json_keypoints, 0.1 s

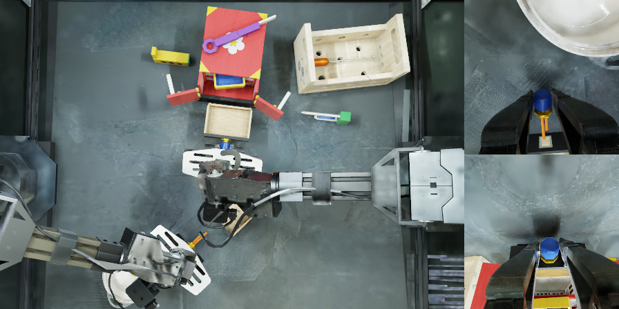R 71 5 73, 35 -5 -94, 11 99 -2, 18. L -145 90 30, -3 3 -100, 73 69 0, 17. Camera 3 4 952, 7 -2 -100, 0 -100 2
{"right": {"points": [29.2, 11.2, 185.0, 68.9, -14.2, 73.1, 73.2, 23.6, 72.5]}, "left": {"points": [-141.8, 86.2, 150.1, -131.8, 102.2, 30.1, -158.7, 76.8, 30.2]}}

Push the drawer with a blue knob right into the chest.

{"right": {"points": [35.9, 15.7, 192.2, 76.7, 1.7, 79.8, 78.9, 21.6, 79.9]}, "left": {"points": [-141.8, 86.1, 150.2, -138.1, 96.3, 30.3, -152.6, 82.5, 30.3]}}
